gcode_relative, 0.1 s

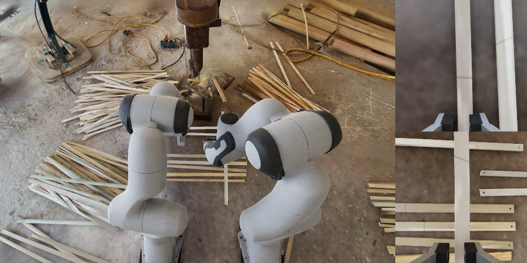R 355 -65 106, 0 0 -100, 0 -100 0, 14. L 518 150 11, 0 1 -100, 100 0 0, 13. Camera -189 29 1140, 54 3 -84, 2 -100 -2

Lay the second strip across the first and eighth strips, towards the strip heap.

T1 G91 G1 X0.0 Y0.0 Z0.0 A0.0 B0.0 C0.0 S0.0
T2 G91 G1 X-1.1 Y0.2 Z7.9 A0.0 B0.0 C0.0 S0.0
